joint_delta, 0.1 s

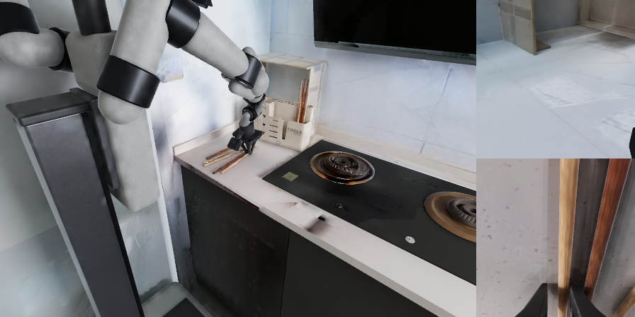R joints -57 -1 -77 -45 -67 -43 -39, 489 24 13, 15 2 -99, -18 98 -1, 13. L joints -162 47 -126 -112 59 24 -20, 401 156 502, 79 2 -61, -61 1 -79, 89. Camera -265 -654 557, 62 61 -49, 70 -72 -1

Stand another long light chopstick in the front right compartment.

R502501498496502506497498
